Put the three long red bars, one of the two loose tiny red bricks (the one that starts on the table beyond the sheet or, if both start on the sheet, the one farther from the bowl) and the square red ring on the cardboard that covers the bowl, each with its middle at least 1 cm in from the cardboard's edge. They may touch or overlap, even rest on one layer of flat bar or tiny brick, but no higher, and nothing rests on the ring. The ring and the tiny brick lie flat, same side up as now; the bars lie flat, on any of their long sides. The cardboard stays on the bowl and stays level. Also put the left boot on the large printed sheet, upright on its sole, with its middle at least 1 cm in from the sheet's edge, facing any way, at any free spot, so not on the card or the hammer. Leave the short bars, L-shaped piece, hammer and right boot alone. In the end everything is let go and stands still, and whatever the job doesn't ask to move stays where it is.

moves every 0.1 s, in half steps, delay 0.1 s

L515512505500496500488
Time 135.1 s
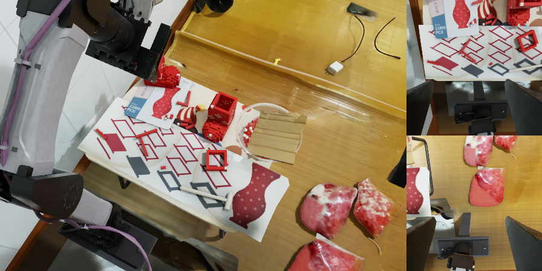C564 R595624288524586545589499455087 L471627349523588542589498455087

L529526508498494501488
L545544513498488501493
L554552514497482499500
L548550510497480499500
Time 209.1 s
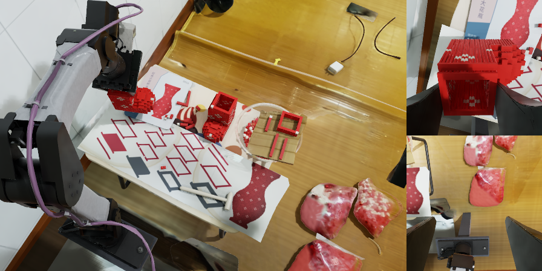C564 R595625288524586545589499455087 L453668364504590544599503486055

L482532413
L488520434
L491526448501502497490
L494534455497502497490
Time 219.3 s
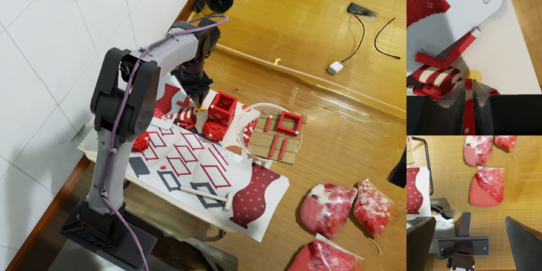C564 R595625288524586545589499455087 L502695374497599512584496553008

L505454507511500494493
L503464503509500495493
L504464505509500495493
L504466505509500495493
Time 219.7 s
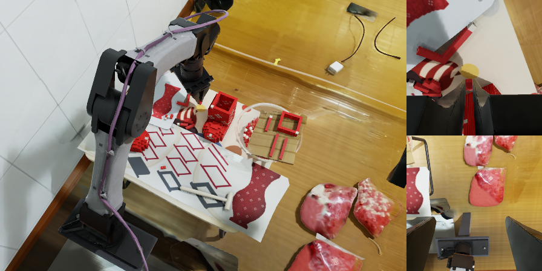C564 R595625288524586545589499455087 L502693374498599514584494553008

L503468503507500495493
L503478501
L500492500
hold
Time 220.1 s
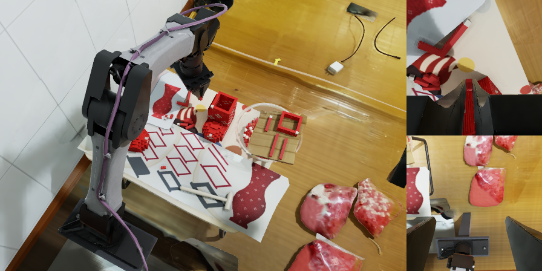C564 R595625288524586545589499455087 L502689375500599517584491553008

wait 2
L502490499501502497493
L503478501505502496493
L506442504514502491493
L510410503521504488493
L526396490523512487493
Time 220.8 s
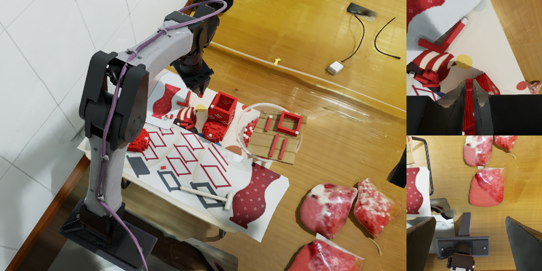C564 R595625288524586545589499455087 L503682376503597523584485552008

L545400477521520488493
L566436465511528496493
L575464461504534500493
L577484460501536502493
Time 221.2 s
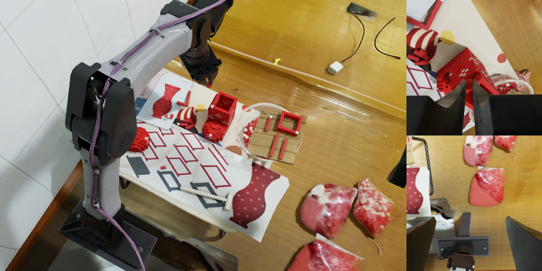C564 R595625288524586545589499455087 L511668370510595531588477541008

L573500460498536505493
L572516458495536508493
L571530456491536510493
L570546452488536513493
